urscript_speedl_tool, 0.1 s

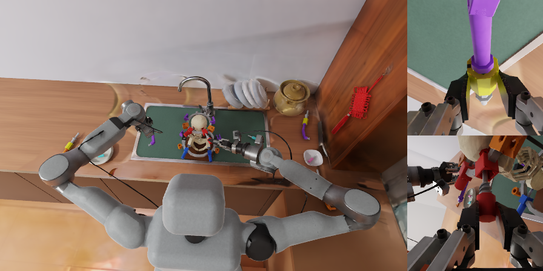R 37 976 609, -84 31 44, 44 87 23, 20. L -303 1068 749, -5 90 42, -80 22 -56, 27. Camera 1227, 0 84 55, 100 0 0

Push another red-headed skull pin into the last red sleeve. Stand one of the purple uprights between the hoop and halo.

speedl(in_tool([0.019, 0.003, 0.019, 0.00, 0.00, 0.00]), a=5) # right
rq_move(233) # right
speedl(in_tool([0.000, 0.000, 0.000, 0.00, 0.00, 0.00]), a=5) # left
rq_move(213) # left
